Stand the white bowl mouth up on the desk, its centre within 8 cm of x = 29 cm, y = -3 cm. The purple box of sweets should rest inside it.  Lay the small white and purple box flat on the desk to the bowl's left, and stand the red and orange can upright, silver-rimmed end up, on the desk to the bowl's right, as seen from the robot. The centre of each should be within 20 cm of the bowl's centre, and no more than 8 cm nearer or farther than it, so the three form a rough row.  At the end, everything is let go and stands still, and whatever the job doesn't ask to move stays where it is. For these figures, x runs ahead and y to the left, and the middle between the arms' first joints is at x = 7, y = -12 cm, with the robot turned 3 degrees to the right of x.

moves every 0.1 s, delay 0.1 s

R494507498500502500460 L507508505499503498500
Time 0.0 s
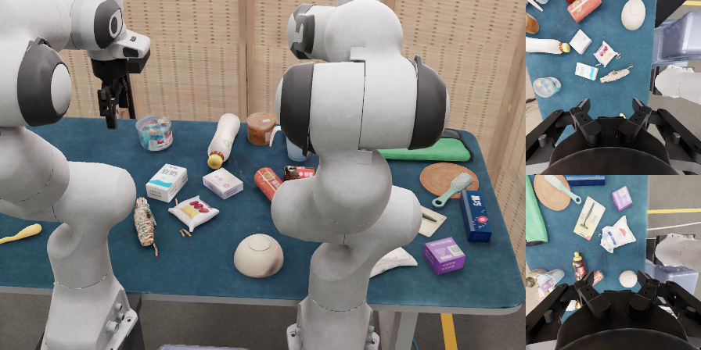C537 R540694547499600496487496401085e527606432 L415694562500600499491499400085e404606446

R487513495500504500460 L515516510498506496500
R479522492500506500460 L523526516496509493500
R472530490501507500460 L530535520494511491500
R469534488502508500460 L532539523493513490500
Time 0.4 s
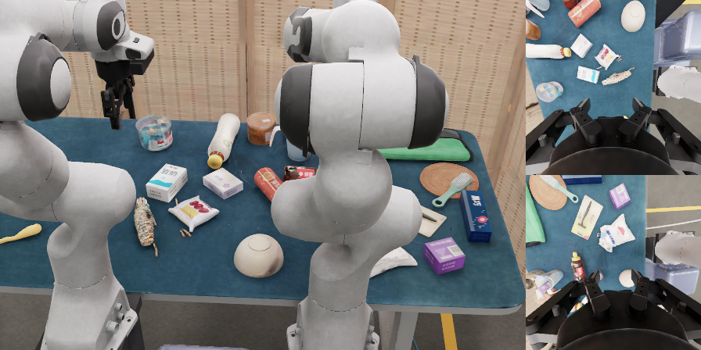C537 R537697546499600495483495402053e527606432 L419698565505600499485499401085e403605451

R469534487502508500460 L533540525492513490500
R470534486503509500460 L533539527492513490500
R471533486503509499466 L533538528492513490500
R471533486503509499476 L533537529493513490500
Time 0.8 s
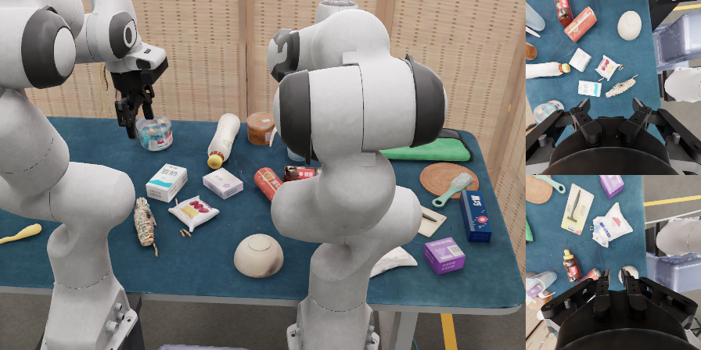C537 R529705543499600495477495403019e526607431 L427707570512599493474496403085e403601464

R471532486503509500485 L532538529493513490500
R471532486503509500495 L532538529493513490500
R472532486503509500500 L532538529493513490500
R472533486502509500500 L532539529493514490500
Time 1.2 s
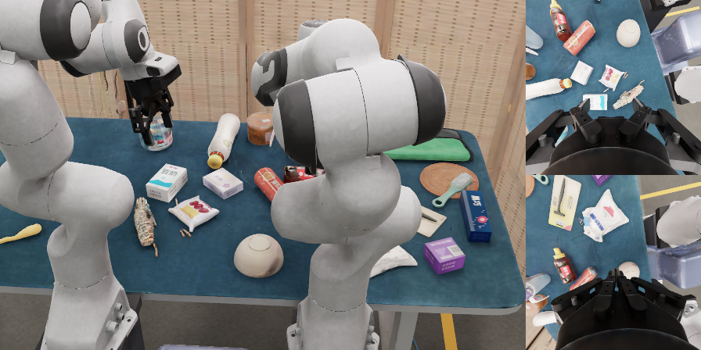C537 R521714539499600496470496405001e526608430 L436717576521597486462495408085e406599481

R473533487502509500500 L532539530494514490500
R473533487502510500499 L533540530494513490500
R472534488502510500499 L533540530494513490500
R472535488501509499499 L533540530494513490500
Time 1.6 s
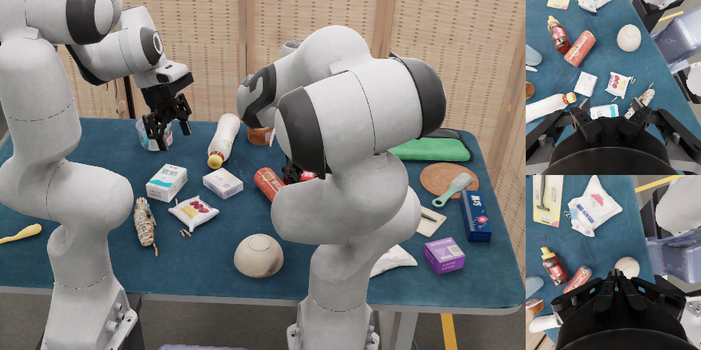C537 R513722536499600498462498407001e527607430 L444726583528593478450495414085e411601498

R472535487501509499499 L533540529494514490500
R472536487501509500499 L534539528493514490500
R473535488501509500499 L534538526493514490500
R481527491500507500499 L527529521494510492500
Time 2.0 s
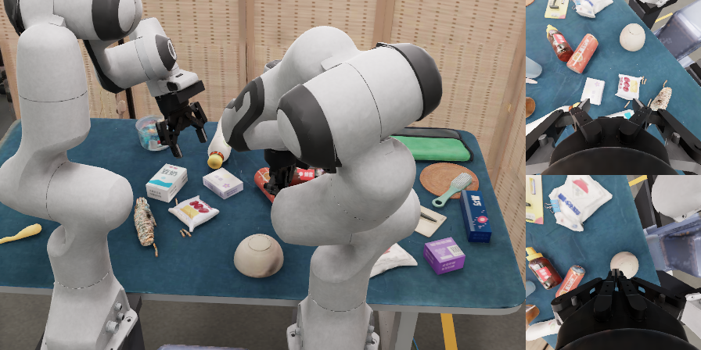C537 R503731532500600500454500411001e526605435 L453738591533590470438497422085e417608515

R483525491500506500499 L524526519494509493500
R485522493500506500499e491493521 L521521516494508493500
R485521493500506500499 L519518515495508493500
R488519493500505500499 L517516514495507493500
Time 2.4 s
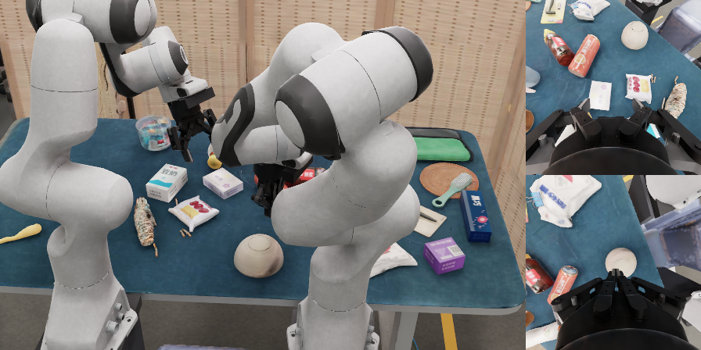C537 R499736530500600500450500413001e525604439 L459744595534587465432497426085e420613525

R491517494500504500499 L515515512496505493500
R493515495500504501499 L512513511496504494500
R494513496500504501499 L511511509496504494500
R494512496500503500499 L510509508496504495500
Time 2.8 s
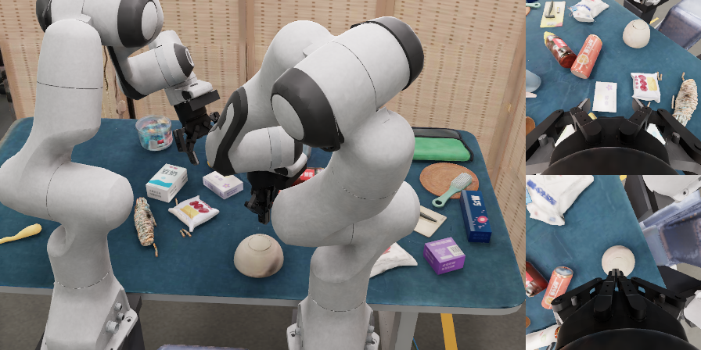C537 R496740529500600499447500415001e523602443 L462748598536585461429498430085e422618531

R494511495501503500499 L510509507496504495500
R493511495 L510509507497503495500
R494510496 L509508506497503495500
R496508496 L507506504497502496500
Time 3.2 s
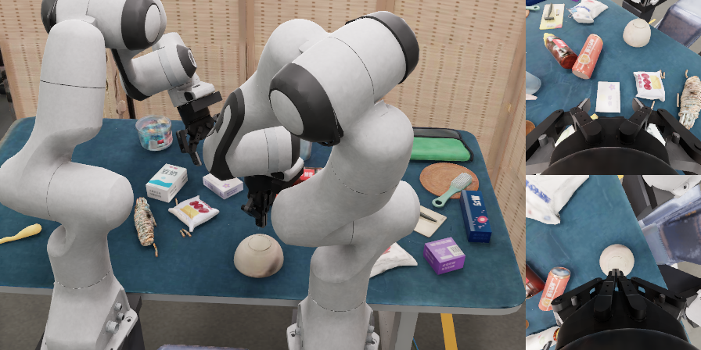C537 R495741528500600500447500416001e523602445 L464750599536584460427499432085e422620534

R498507497 L505503503497502496500
R499506497 L504502502497501496500
R499505497 L504501502498501496500
R499505497 L504501501498501497500
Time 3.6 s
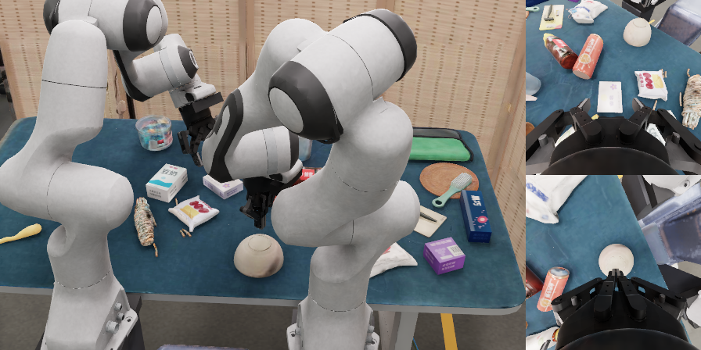C537 R494742528500600500446500416001e522602447 L464751600536583459426499433085e422622535

R499504497 L503502501498501498500
R500503497 L502502501
R501502498 L502501501
hold
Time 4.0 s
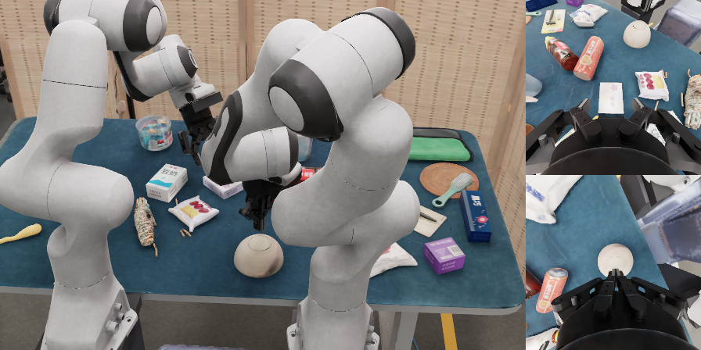C537 R494743527500600500445500416001e522602447 L465751600538582457426499433085e422623536

hold
hold
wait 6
R502510499 L502505496
R502520498499501500499 L504511493
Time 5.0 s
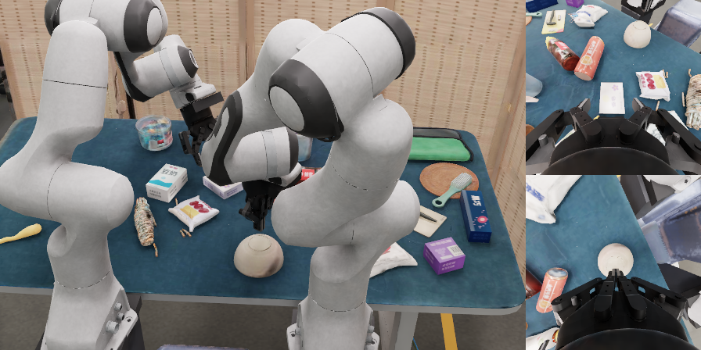C537 R493743528500600501445501416001e522601449 L465751601538582457425499433085e422624537

R503528497 L508519488500499500500
R503531498 L511526485
R502525499497501500499 L509524488
R502518499 L508524489
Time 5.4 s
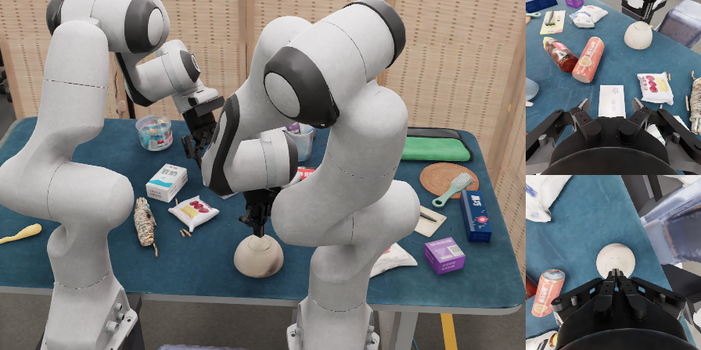C537 R494750527500600501445501417001e520600456 L468755597539581455426499433085e423625538

R501511500 L506522491
R500506503 L506520492503500501500
R500503504 L505517493503500501500
R500503504 L504516494503500501500
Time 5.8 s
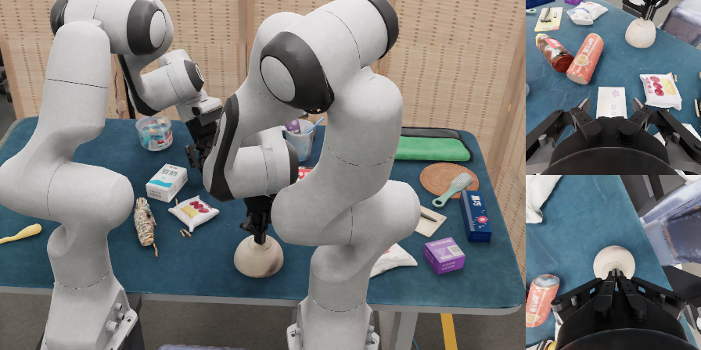C537 R494752526500600500444500417001e519600462 L470759595539580455426499433085e424626539

R500503504 L504514495
R500503504 L503514495
R501503504 L503513495
R501504504 L503514495
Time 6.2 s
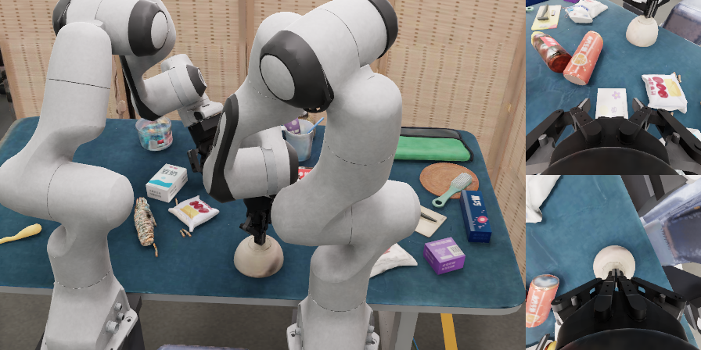C537 R494753526500600500444500417001e519600462 L471761594539580455426499433085e424627539

R501504504 L503514495
R500504504 L503513496
R500504504 L502510497
R500503504 L501508498
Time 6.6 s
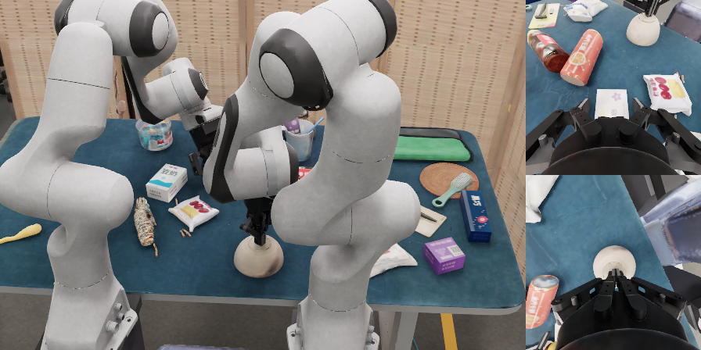C537 R494753526500600500444500417001e519600463 L472763593539580455426499433085e425627540

R500502504 L500507498
R500502504 L500507499
R500502504 L500507499
R500502504 L500506498
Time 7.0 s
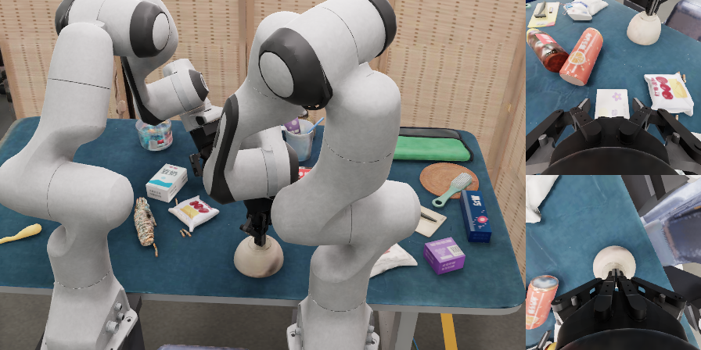C537 R494753526500600500444500417001e519600464 L472764593539581456426499433085e425628540

R500502504 L499504498
R500502504 L499502499
R500502504
R500502504 L498499501
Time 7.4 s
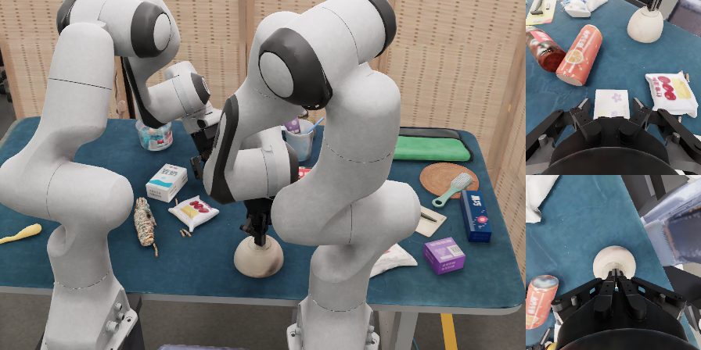C537 R494753526500600500444500417001e519600464 L473765592539582457426500433085e426628540

R500502504 L498499501
R500502504
R500502504
R500502504
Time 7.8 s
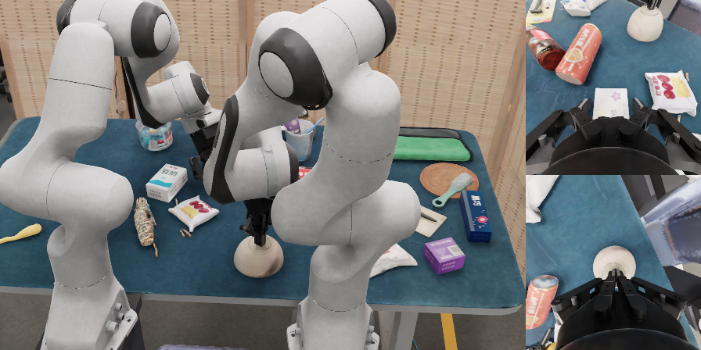C537 R494753526500600500444500417001e519600464 L472766593538582457426500433085e426628540

R500502504 L501498500
R500502504
R500502504
R500502504
R500502504
R500502504 L500498500500500500460
R500502504 L500498500500500500460
R500502504 L500498500500500500460
R500502504 L500499500500500500460
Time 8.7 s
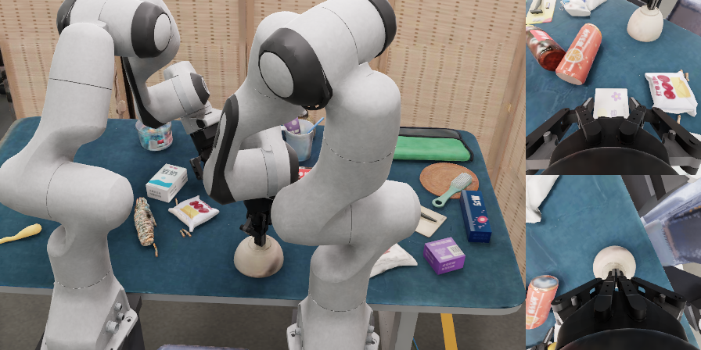C537 R494753526500600500444500417001e519600464 L472765593538582457426500433067e426628540

R500502504 L500499499499500500460
R500502504 L500501498499500500460
R500502504 L500501498499500500460
R500502504 L500501498499500500460
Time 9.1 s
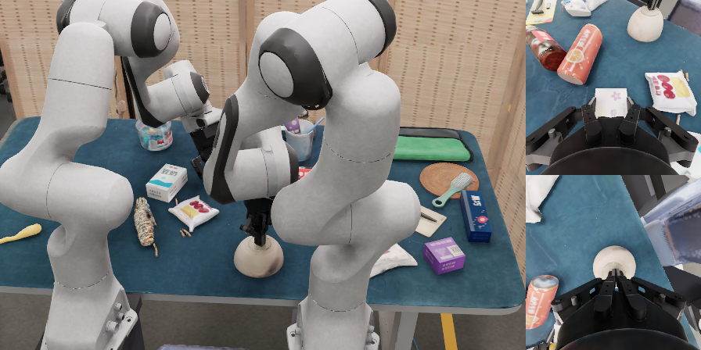C537 R494753526500600500444500417001e519600464 L472765593538582458426500433057e426627539

R500502504
R500502504
R500502504
R500502504
R500500504 L500488500
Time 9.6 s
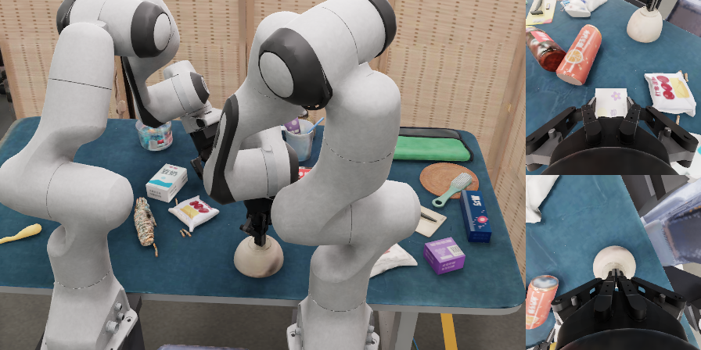C537 R494753526500600500444500417001e519600464 L472765592538582457426500433057e426627539

R499498505 L500475501
R499498505499500500540 L498461499
R499498504499500500540 L496449497501501500490
R499498504499500500540 L492443494
R498498504499499500540 L490456492
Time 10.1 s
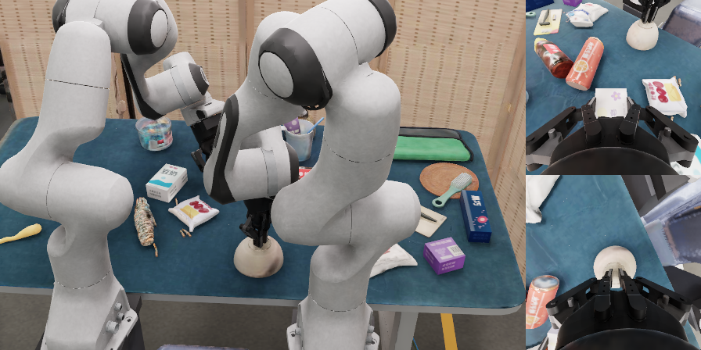C537 R494753526500600500444500417018e519600464 L473757593540581456425501433057e425624536

R498498504499499500540 L483462483501504503490
R498498504499499500533 L477467475500507503490
R498498503499499500524 L478475476500507503490
R497498503499500500515 L474479472500508502490
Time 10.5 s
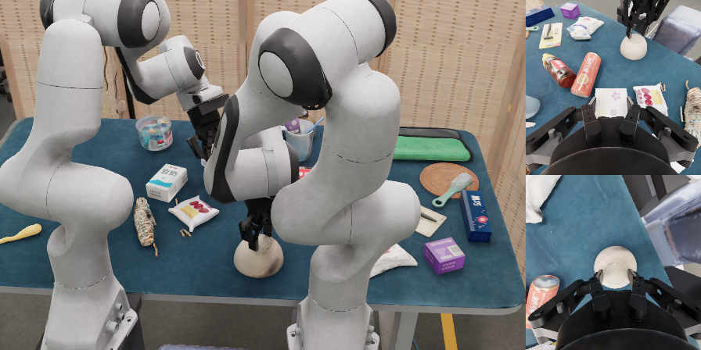C537 R495753526500600500445501417054e519600464 L471746589538581455423501436057e422617529

R497499502499500500506 L470483467501510502490
R497501501 L465488461501513501490
R498504500 L462491458502514501490
R499506499 L461493457502515500490
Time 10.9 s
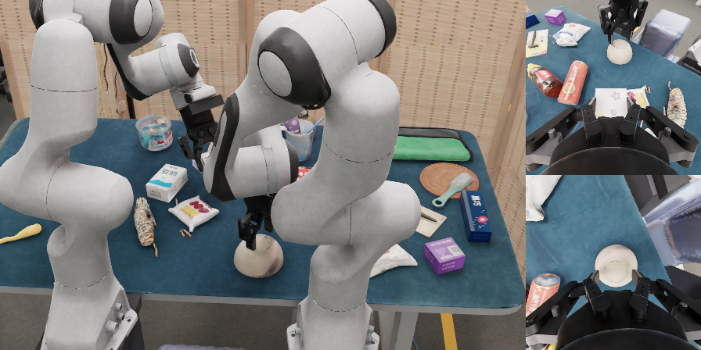C537 R494753527501600500445500417065e519600464 L465742580533581451417499444057e420612523

R499508499 L461494457502515500490
R499506500 L462494457502515500490
R499505501 L462494457502515500490
R499503503 L462494458502515500490
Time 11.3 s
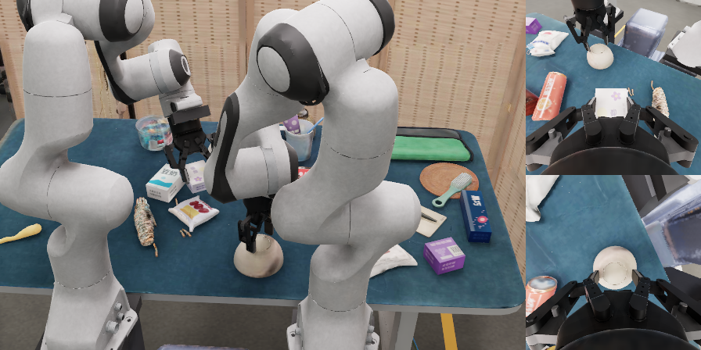C537 R494754526501600498445499417065e518600466 L456742568526581447410500456057e418608517

R499502503 L462494458502515500490
R499501503e495501501 L462494458502514500490
R499501503e495501500 L462494458502514500490
R499501502 L462494459503515500490
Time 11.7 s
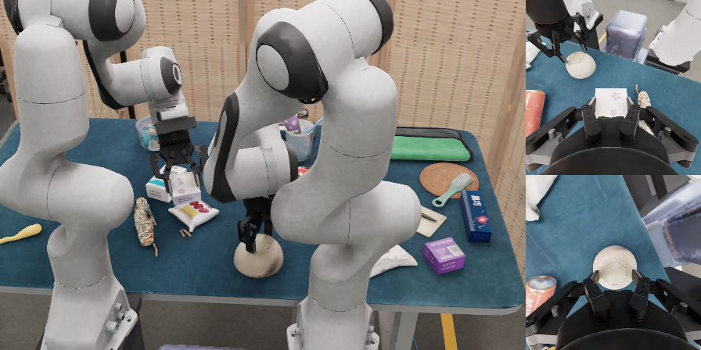C537 R494755527501600498445499417065e518600467 L447742554518580443405500470057e415604509

L462495459503515500490
L462495460503515500490
L462496460503515500490
R502500499 L462496461504515500490
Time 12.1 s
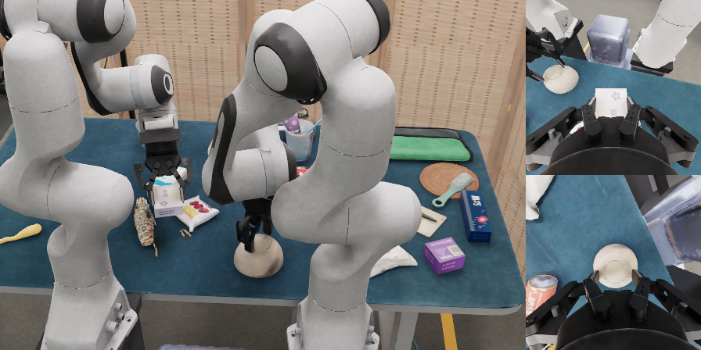C537 R493755527501600500444500417065e517600468 L439741543511580441402500482057e413602501

R502500499 L462496461504515500490
R502500499 L463498461504514500490
R502500499 L463499462504514500490
L463505463504514500490
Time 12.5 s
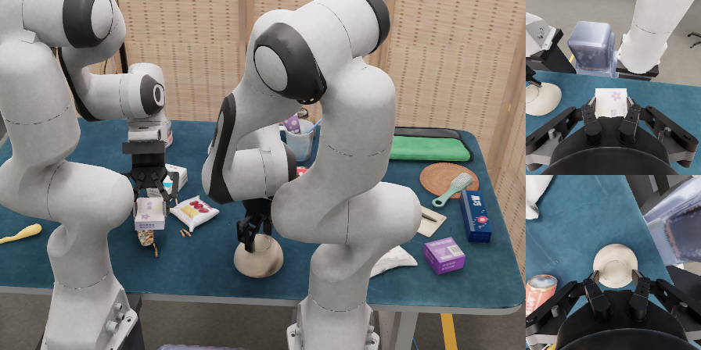C537 R493755527500600500444500417065e517600468 L431741531503580439400500495057e410600492

L464511465505514499490
L468522470505513499490
L471531474505511499490
L477538483504509500490
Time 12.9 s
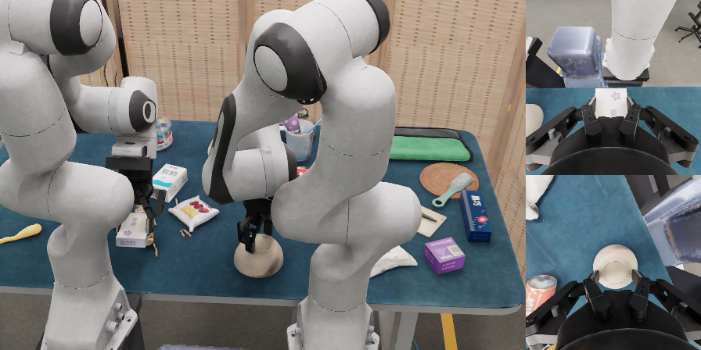C537 R494755527500600499445500417065e517600468 L423744520496580440400500507057e408599485

L483540490503506500490
L487536496502505500490
L490533500501504500490
L492530503500503500490
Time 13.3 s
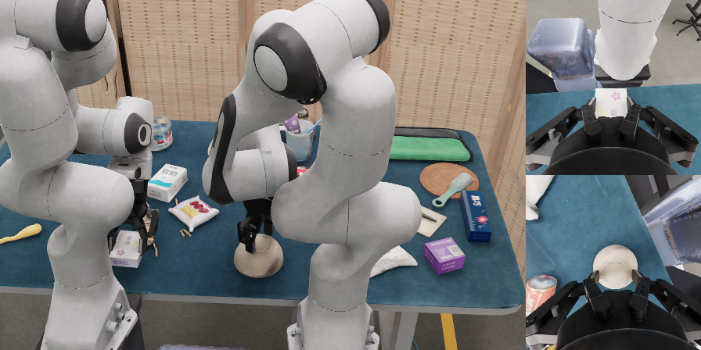C537 R494755527500600499445500417065e517600468 L420754515493582443401500512057e410600491

L493527504
L494523505
Re495501495 L496520506
Re495501495 L497516507
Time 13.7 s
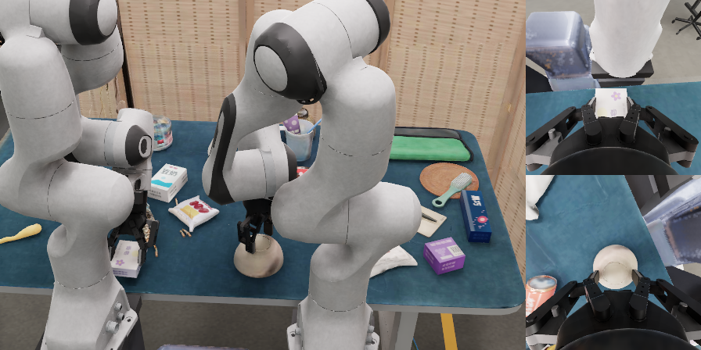C537 R494755527500600499445500417065e517600467 L419760513493581443401500513057e412601499

L497515508
L498515508
L498515508
L498514508
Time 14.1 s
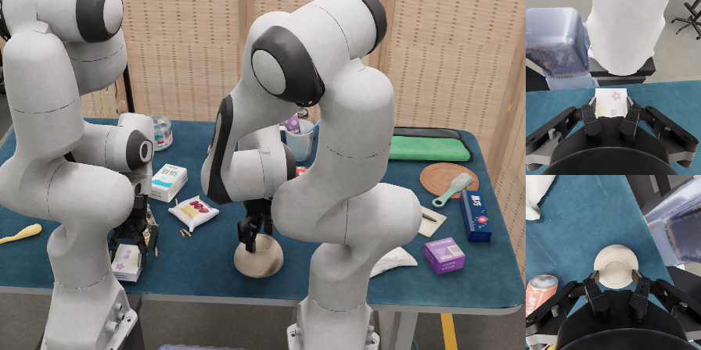C537 R494755527501600500445501417065e516600466 L419762514492581443401500513057e413602503

L498511507
L498509507
L499507507
L499506508
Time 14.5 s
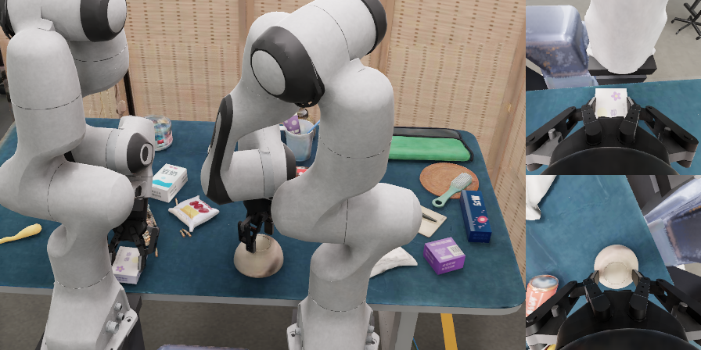C537 R494755527501600500445501417065e516600466 L418763514492581442401499513057e414603506

L499506508
L499505506
L498504504
L499503501
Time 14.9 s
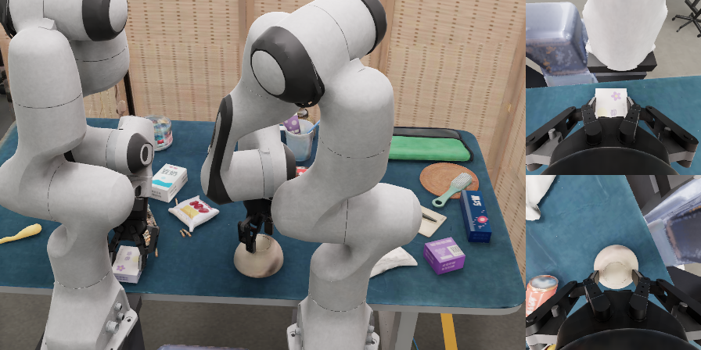C537 R494755527501600500445500417065e516600466 L418765515493582443401500513057e414604507

hold
hold
hold
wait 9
R500500500500500500490
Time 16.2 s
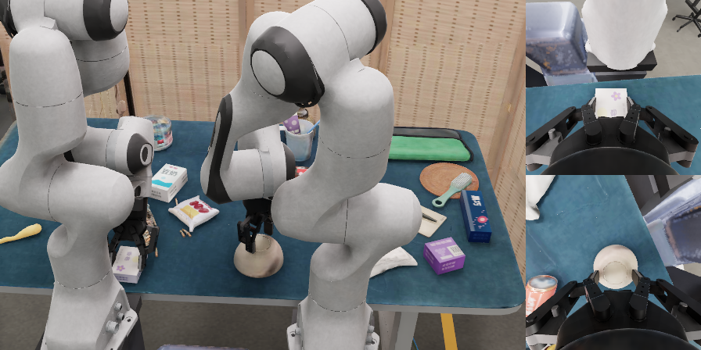C537 R494755527501600500445500417065e516600466 L418765515493582443401501513057e414604508

R500500500500500500490
R500500500500500500493
hold
hold
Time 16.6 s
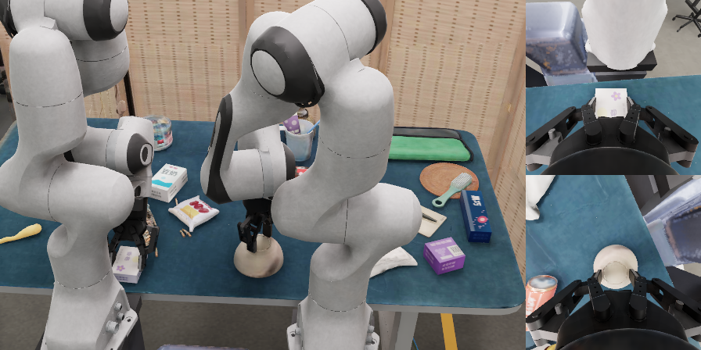C537 R494755527501600500445500417054e516600466 L418765515493582443401501513057e414604508

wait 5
R500500500500500500484
R500500500500500500484
R500500500500500500487
R500501500500500500489
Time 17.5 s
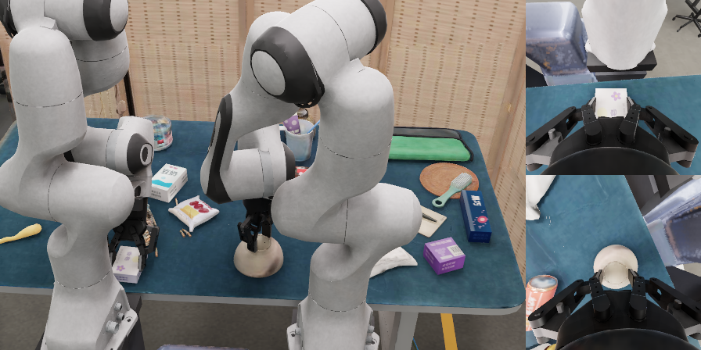C537 R494755527501600500445500417050e516600466 L418765515493582443401501513057e414604508

R500501500500500500489
R500501500500500500489
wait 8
L499501500500501501528
L499501500500501501528
L499501500500501501528
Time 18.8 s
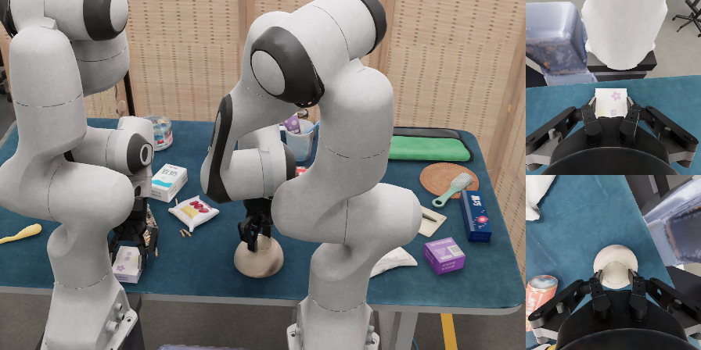C537 R494755527501600500445500417050e516600466 L418765515493582443401501514064e414604508

L500500500500501500521
L500500500501500500512
hold
hold
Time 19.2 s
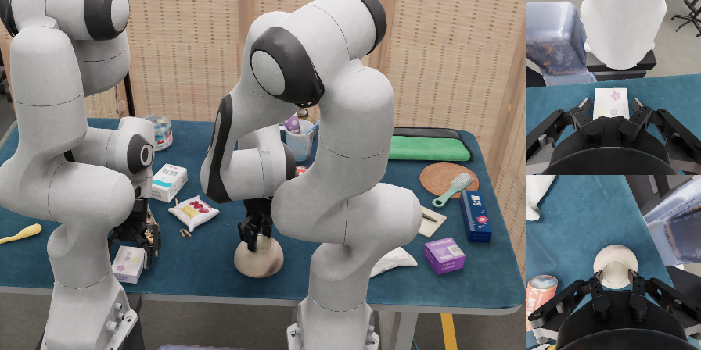C537 R494755527501600500445500417050e516600466 L418765516492582443401501514085e414604508

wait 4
L500499499
L500499498
R500489500 L501489505
R500478500 L502478512
R498460510 L507463524499499500460
R496442520 L511451533497497500460
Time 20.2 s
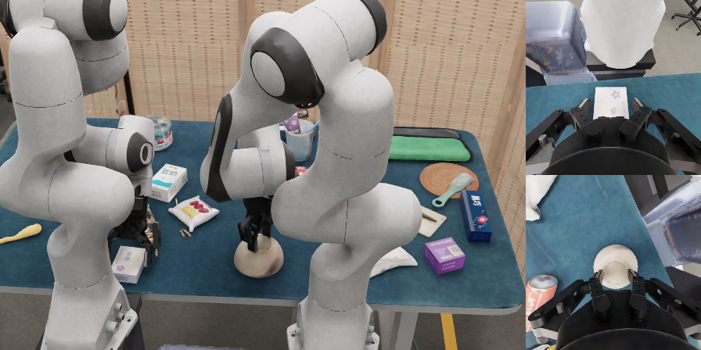C537 R494754527501600498445499417050e516600464 L418764517492582443401501514083e413603506

R495435528503500504490 L517454535495494499460
R496435530504500506490 L520462531494492498468
R498442526503500507490 L522472524492490497478
R500451521503500513490 L529478521489486495488
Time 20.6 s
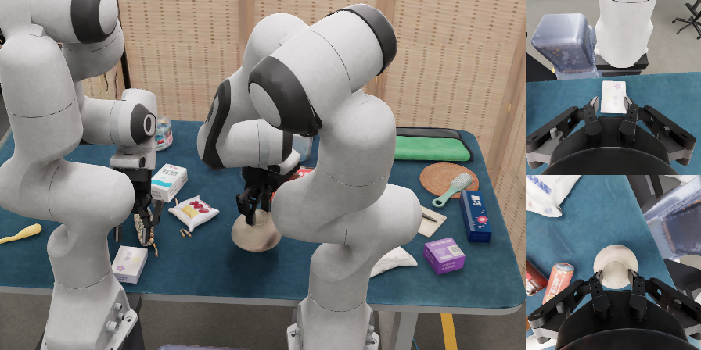C537 R493738537497600500444499417050e517602449 L422751527496581441400502510043e411601500

R501457519503501519490 L535480522486484494500
R502467514504501524490 L539481525483482493500
R501475508504501527490e519502484 L541482529482481492500
R499481503504501528490e520501489 L542484531481480492500
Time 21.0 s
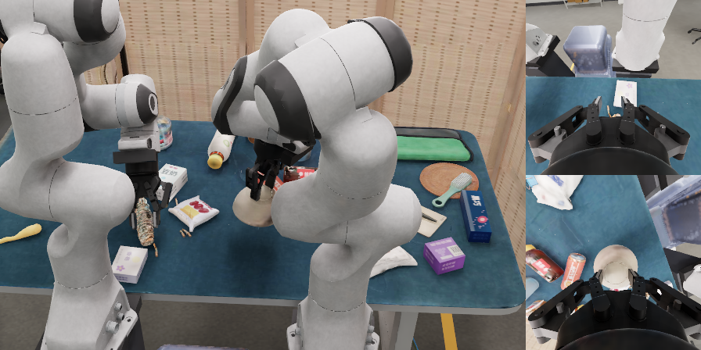C537 R496730544483598504443493418050e520603445 L430746532509575434400508496040e412602502

R498485500505500528490 L542484531481480492500
R498486499505500529490 L543484532481481492500
R497487500506500529490 L543483532481481491500
R496487501506500530490 L544482533481481491500
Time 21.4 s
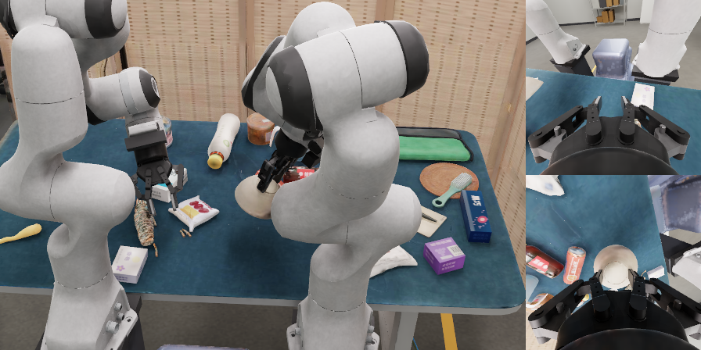C537 R500727546457590508444480420050e525601447 L442740541530562427405514473040e412606513

R495487503506500530490 L544482533481481491500
R494486505506500531490 L544481533482481491500
R494485507506500531490 L544481533482481491500
R495483510507500531490 L544480534482482490500
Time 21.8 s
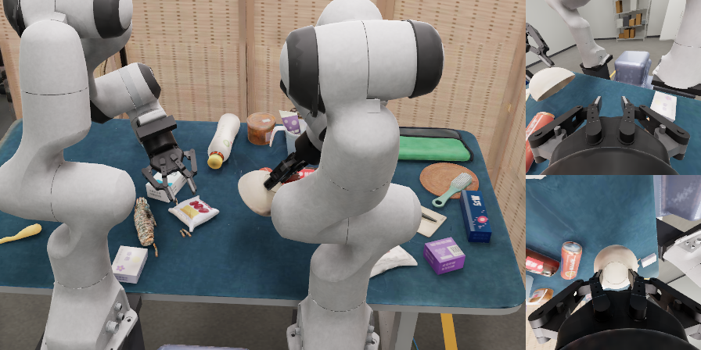C537 R502727546436576512449469420050e530600453 L453736549548548427413515453040e412610522

R496481514508501531490 L544479534482482490500
R498481517508502531490 L544478534482482490500
R500481518508502531490 L544478534482482490500
R501481519509502531490 L544478534483482490500
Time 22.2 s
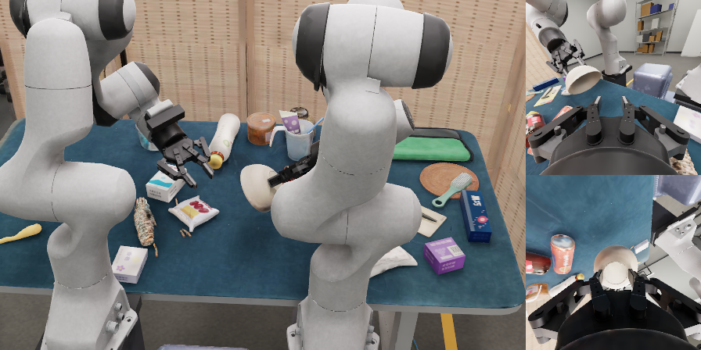C537 R504725548418556515457459420050e534599464 L463731557565533432425514435040e412614528

R503481520509502531490 L544477534483483489500
R504482521509503530490 L544477534483483489500
R505483520509503529490 L541477532484484490500
R503484519508502523490 L532482526487488491500
